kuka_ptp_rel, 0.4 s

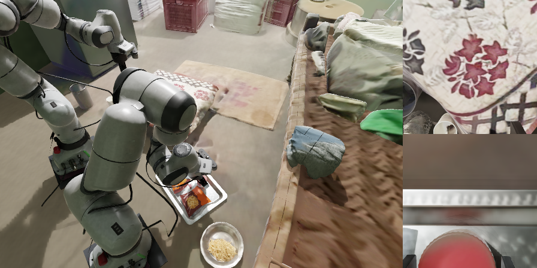R joints 12 34 7 -156 21 205 -2, 401 -188 30, 25 -1 -97, -3 -100 0, 71. L joints 9 -16 19 -148 7 132 38, 376 471 303, 1 -1 -100, -29 -96 0, 86. Camera 73 -608 1008, 41 52 -75, 79 -62 0

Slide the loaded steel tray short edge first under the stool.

R: PTP_REL {A1 1.32, A2 -5.66, A3 -0.83, A4 -2.31, A5 1.38, A6 -3.43, A7 -0.62}
R: GRIP(71.1)
L: GRIP(86.1)
